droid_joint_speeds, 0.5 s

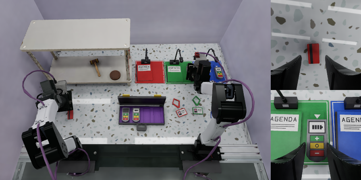R joints -2 101 46 26 -2 -1, 456 -321 60, 87 0 -50, 0 -100 0, 40. L joints 22 69 37 -31 7 13, 231 388 59, 46 6 -89, 14 -99 0, 50. Camera -176 -5 964, 49 2 -87, 0 -100 -2

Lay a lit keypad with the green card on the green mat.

[0.00, 0.00, 0.00, 0.01, 0.01, 0.01, 1.00, 0.00, 0.00, 0.00, 0.00, 0.00, 0.00, 0.42]
